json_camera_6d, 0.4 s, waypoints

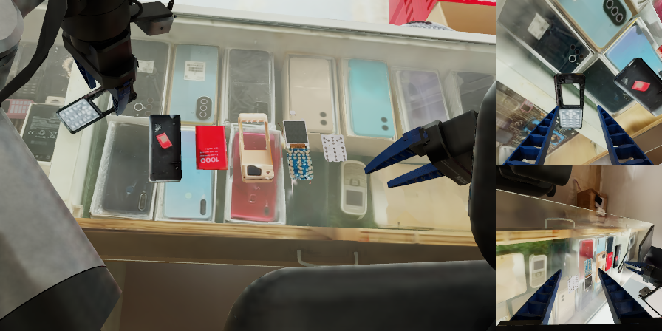R 188 12 733, -75 37 55, -65 -32 -69, 60. L -213 -103 790, -12 50 86, 69 66 -29, 59. Camera 690, 12 -49 -86
{"right": {"position": [0.188, 0.012, 0.733], "rotation": [0.079, 0.874, -0.479, -0.655, -0.317, -0.686], "gripper": 0.060}, "left": {"position": [-0.213, -0.103, 0.790], "rotation": [0.712, -0.558, 0.426, 0.691, 0.663, -0.287], "gripper": 0.059}}

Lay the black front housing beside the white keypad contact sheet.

{"right": {"position": [0.188, 0.012, 0.733], "rotation": [0.079, 0.874, -0.479, -0.655, -0.317, -0.686], "gripper": 0.060}, "left": {"position": [-0.226, -0.106, 0.789], "rotation": [0.732, -0.541, 0.414, 0.671, 0.677, -0.302], "gripper": 0.060}}
